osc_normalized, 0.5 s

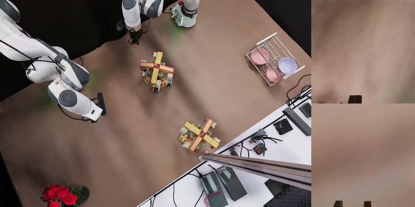R 390 -433 312, 0 0 -100, 96 -28 0, 23. L 86 13 250, 0 0 -100, -36 93 0, 1. Camera 724 -233 1329, -19 12 -97, 53 85 0

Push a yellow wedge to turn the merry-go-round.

[0.000, 0.000, 0.000, 0.000, 0.000, 0.000, -1.00, -0.143, 0.169, 0.224, -0.005, 0.007, -0.001, -0.61]
